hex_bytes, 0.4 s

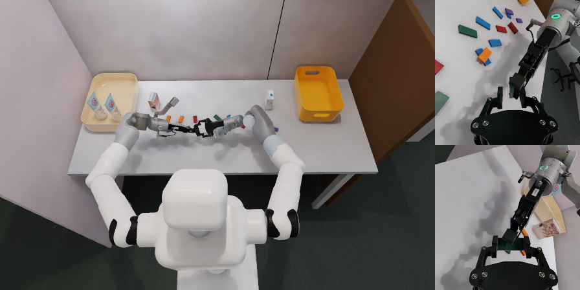R -99 1092 718, -95 32 -2, -26 -74 62, 43. L -123 1099 719, 90 42 8, 37 -67 -65, 27. Camera 1184, -1 87 50, 100 1 0

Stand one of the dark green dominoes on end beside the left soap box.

805805803800800800FFF81C80280B7EE7E07E5FFF
